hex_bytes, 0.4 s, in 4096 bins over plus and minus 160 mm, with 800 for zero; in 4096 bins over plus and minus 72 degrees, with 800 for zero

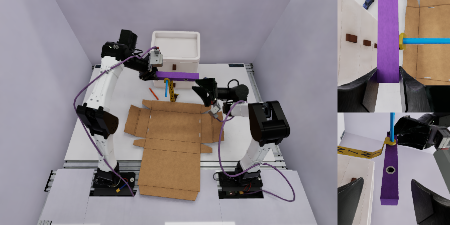R 119 599 493, -100 -5 -1, 5 -96 -29, 75. L -62 566 535, 80 58 14, -3 28 -96, 30. Camera 853, -1 86 51, 100 2 0

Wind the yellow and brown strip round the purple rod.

8007FF80080280280412D8047FF7FD7FF8007FEFFF
